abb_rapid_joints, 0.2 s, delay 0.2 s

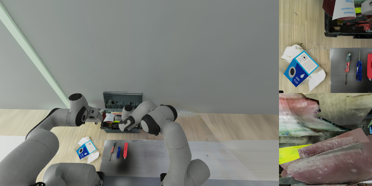R joints 26 47 11 -111 -6 167 84, 496 96 96, 8 19 -98, 0 -98 -20, 63. L joints 0 -38 1 -160 1 120 45, 322 306 400, -3 0 -100, 0 -100 0, 78. Camera -94 -54 1204, 66 1 -75, 2 -100 1
T_ROB_R: MoveAbsJ [25.6,46.7,11.5,-110.9,-6.5,166.9,84.5], vmax, fine, tool0;
T_ROB_R: g_MoveTo 62.7;
T_ROB_L: MoveAbsJ [0.1,-37.8,0.8,-159.8,0.9,120.1,45.2], vmax, fine, tool0;
T_ROB_L: g_MoveTo 77.6;

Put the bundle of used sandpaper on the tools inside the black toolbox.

T_ROB_R: MoveAbsJ [27.9,49.3,9.2,-108.5,-7.0,168.7,85.7], vmax, fine, tool0;
T_ROB_R: g_MoveTo 58.8;
